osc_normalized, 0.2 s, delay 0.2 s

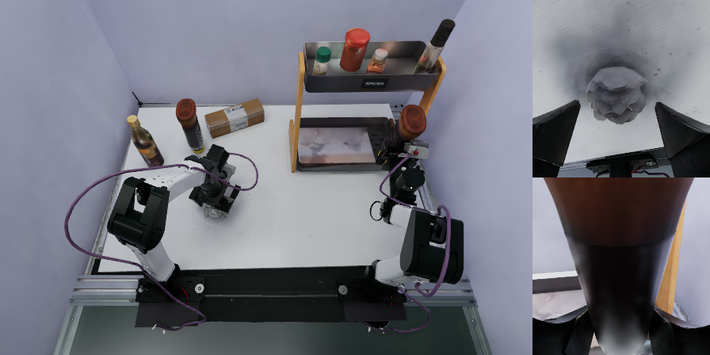R 408 -393 188, 98 -14 11, -14 -99 -1, 54. L 267 195 24, 14 -6 -99, -39 -92 0, 94. Camera -161 19 949, 51 0 -86, 0 -100 0

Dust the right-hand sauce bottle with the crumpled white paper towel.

[0.121, -0.038, -0.101, 0.004, -0.024, -0.011, 0.71, -0.001, -0.001, 0.119, -0.001, 0.004, 0.000, -0.99]
